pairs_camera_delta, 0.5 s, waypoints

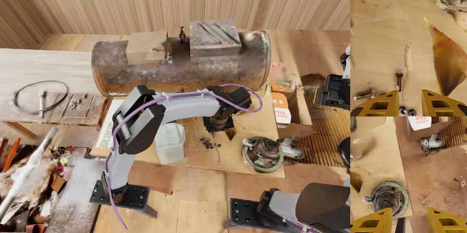R 403 -41 469, 22 15 96, 94 24 -25, 29. L 165 43 724, 15 31 94, 98 -15 -11, 17. Camera 694, -7 -55 -83

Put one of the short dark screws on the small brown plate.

R: position x=+0 y=+0 z=+0 rotation rx=-0.1 ry=-0.1 rz=+0.0 | L: position x=-6 y=+28 z=+32 rotation rx=-2.8 ry=-3.9 rz=+3.0 grip=-1
